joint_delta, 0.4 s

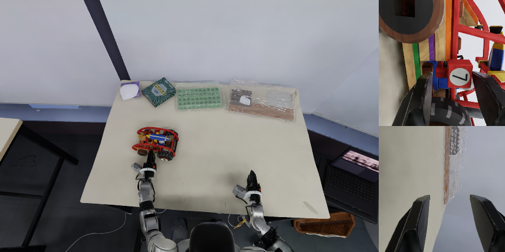R joints -4 -51 27 -28 -41 40 3, 325 -216 92, 97 -2 -22, 22 -1 98, 40. L joints -31 28 12 42 -107 19 -12, 427 270 60, 100 -1 -5, 5 1 100, 39. Camera 71 60 1021, 48 2 -88, 4 -100 0

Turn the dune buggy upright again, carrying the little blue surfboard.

R500500500500500500500499 L602454606245494519731502
